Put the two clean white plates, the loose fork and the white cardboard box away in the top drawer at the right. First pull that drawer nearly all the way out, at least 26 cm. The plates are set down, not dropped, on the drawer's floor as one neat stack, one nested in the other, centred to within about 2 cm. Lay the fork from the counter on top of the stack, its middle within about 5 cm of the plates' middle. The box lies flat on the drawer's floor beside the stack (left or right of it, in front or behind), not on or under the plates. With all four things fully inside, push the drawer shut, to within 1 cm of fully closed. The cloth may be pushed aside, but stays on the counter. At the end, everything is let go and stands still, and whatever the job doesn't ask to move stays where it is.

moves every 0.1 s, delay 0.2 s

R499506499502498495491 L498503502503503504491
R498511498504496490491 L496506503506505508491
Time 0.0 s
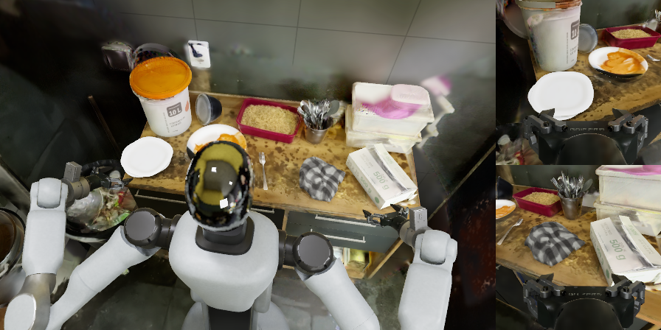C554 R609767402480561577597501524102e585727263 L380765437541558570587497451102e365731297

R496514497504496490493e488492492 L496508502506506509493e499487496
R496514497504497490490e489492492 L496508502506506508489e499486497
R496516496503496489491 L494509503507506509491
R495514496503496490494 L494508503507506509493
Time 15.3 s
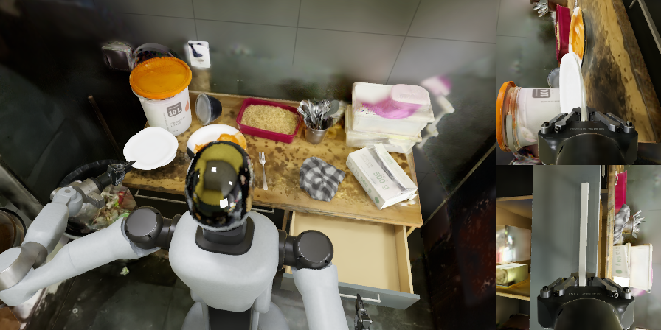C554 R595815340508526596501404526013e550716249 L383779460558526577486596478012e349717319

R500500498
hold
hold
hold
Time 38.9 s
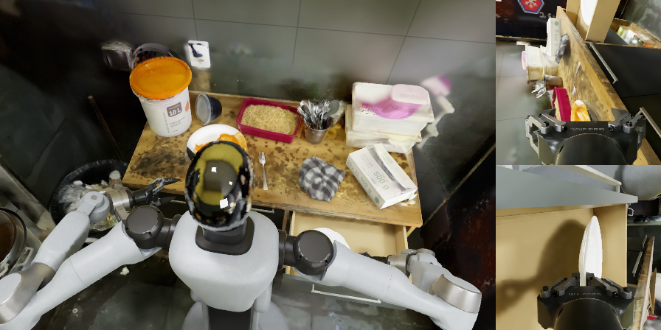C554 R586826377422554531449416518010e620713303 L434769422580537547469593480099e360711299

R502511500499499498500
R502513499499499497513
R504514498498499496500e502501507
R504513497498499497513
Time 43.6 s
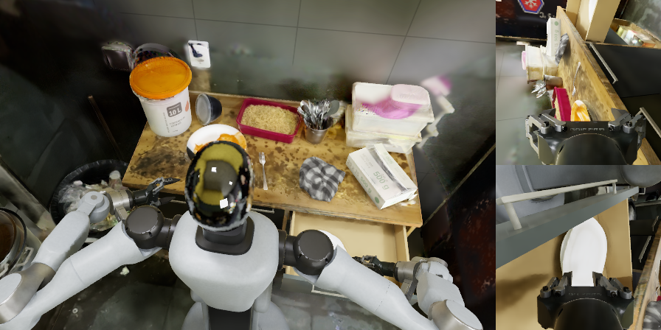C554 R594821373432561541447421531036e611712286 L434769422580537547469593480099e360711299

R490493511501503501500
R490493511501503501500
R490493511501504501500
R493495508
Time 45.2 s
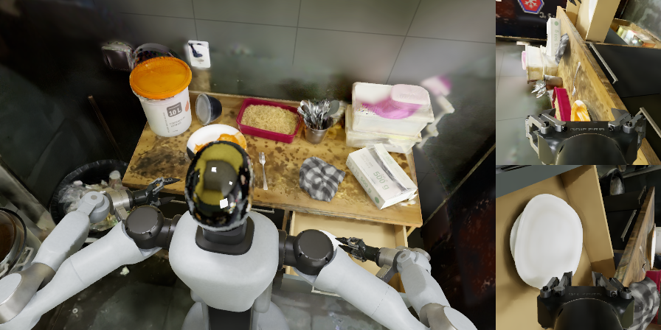C554 R582812390440557556457418538036e607711282 L434769422580537547469593480099e360711299

R490493512500504501500
R490492511500504501500
R490492512501503501500
R493494507
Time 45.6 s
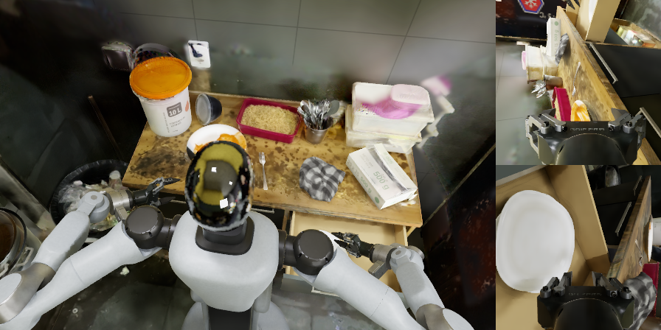C554 R579810394442557559460418541036e606711280 L434769422580537547469593480099e360711299

R493495507499503501500
R491495509498505501500
R488493510499504501500e495505494
R488493510499504501500e495507494
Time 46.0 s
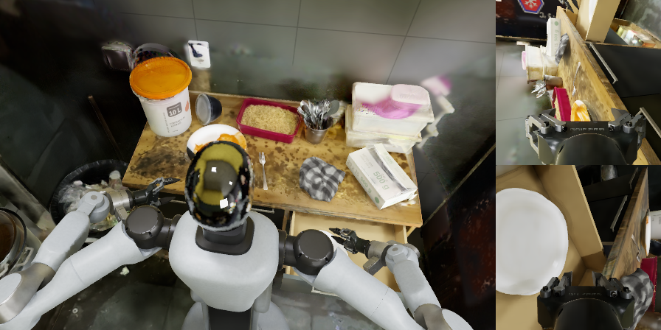C554 R576808397445557561464418544036e606711280 L434769422580537547469593480099e360711299

R488492511499505502500
R488492510499504502500
R489493509499503501500
R489493509498504502500
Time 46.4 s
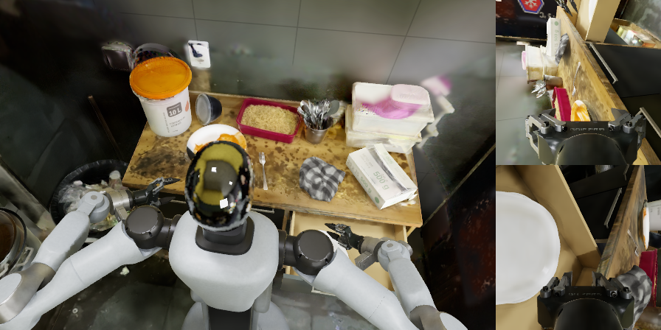C554 R572806401448557563469418548036e605712279 L434769422580537547469593480099e360711299

R487493509497505502500e496508496
R487494509496505502500e496511495
R487491510497505503500
R487492510498505502500
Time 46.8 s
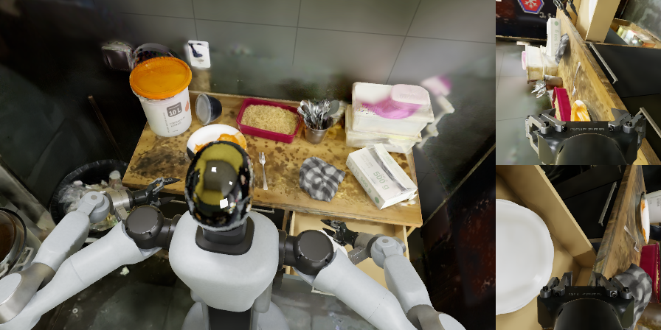C554 R568804404451559564474420554036e604713278 L434769422580537547469593480099e360711299

R489494508498504501500
R487494507497504502500
R487494508496505503500e499510500
R485493508495505503500e500512500
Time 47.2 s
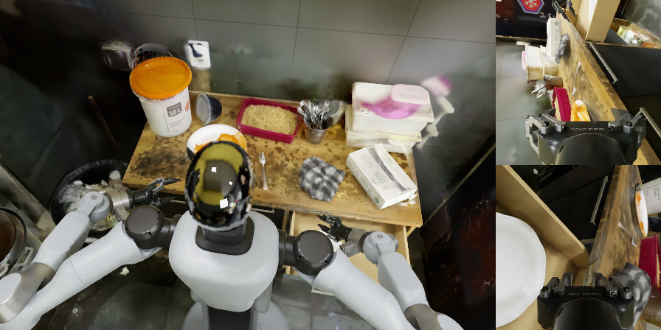C554 R564802408455561565482422560036e604715278 L434769422580537547469593480099e360711299

R486492509496506503500
R487493507497505502500
R486494506496504503500
R486494507495505503500
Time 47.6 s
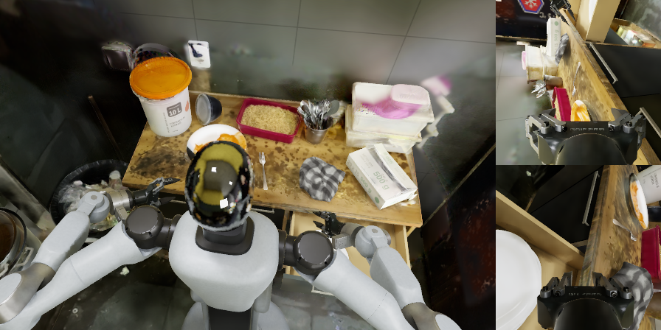C554 R560800410457564564489426566036e605717279 L434769422580537547469593480099e360711299

R486493508495505503500
R485493508495505503500
R489495506497504502500
R488494506497504502500
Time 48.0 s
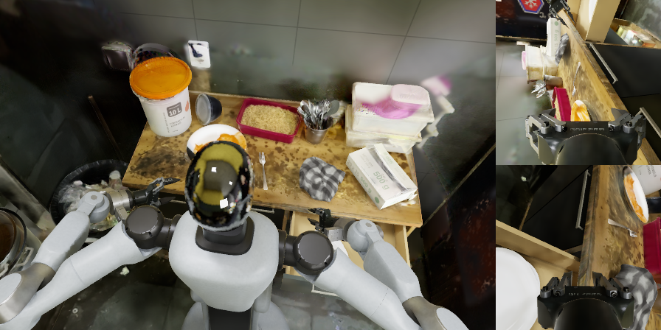C554 R555799412459567562499431573036e608718283 L434769422580537547469593480099e360711299

R488495507495506503500
R485494508495505503500
R485494507495505503500
R489495505497503502500
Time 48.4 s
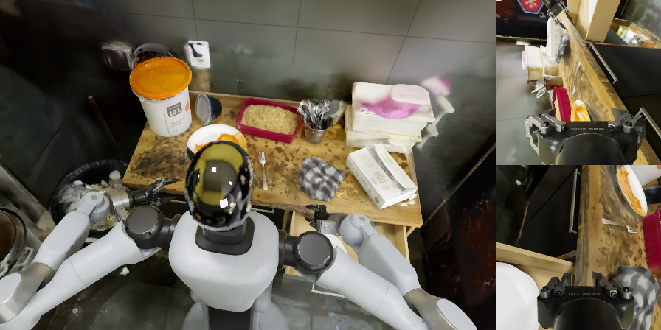C554 R551798415462570561507437577036e612718288 L434769422580537547469593480099e360711299

R489495506498504503500
R489496507496507504500
R486495508496507503500
R486494509496506503500
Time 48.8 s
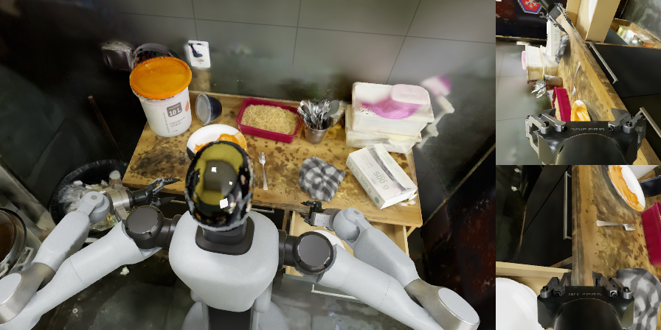C554 R547796417464572560517442580036e616718295 L434769422580537547469593480099e360711299

R490496505498503502500
R492496507498504502500
R490497508496507503500
R488495510497507503500
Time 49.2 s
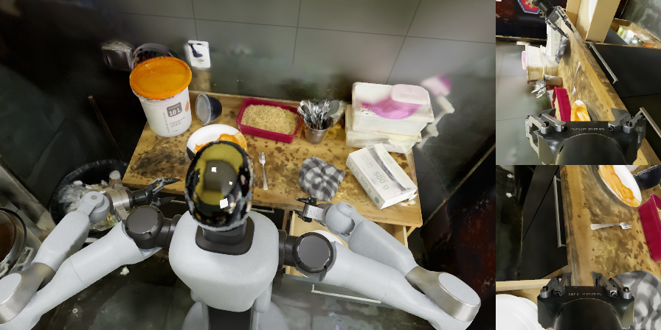C554 R543795420466573559526447581036e620717304 L434769422580537547469593480099e360711299

R488495509497506503500
R488496509497507504500
R489496511497508504500
R489497510496508503500
